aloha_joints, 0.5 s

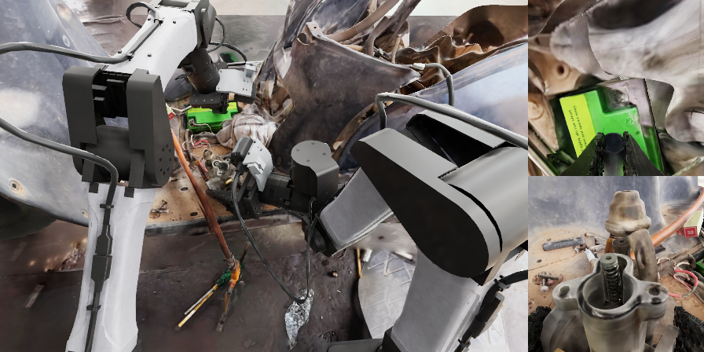R joints 24 112 27 68 -40 -10, 320 57 63, 42 88 -24, 90 -43 -1, 73. L joints -11 150 139 -68 14 88, 524 55 27, 12 -27 -96, -97 17 -17, 14. Camera 29 23 556, 50 -8 -86, -8 -100 4
[-0.194, 2.617, 2.419, -1.191, 0.244, 1.534, 0.15, 0.417, 1.961, 0.478, 1.184, -0.700, -0.172, 0.78]

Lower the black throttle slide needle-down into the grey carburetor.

[-0.015, 1.960, 1.660, -0.706, 0.858, 1.249, 0.00, 0.417, 1.961, 0.478, 1.184, -0.700, -0.172, 0.69]
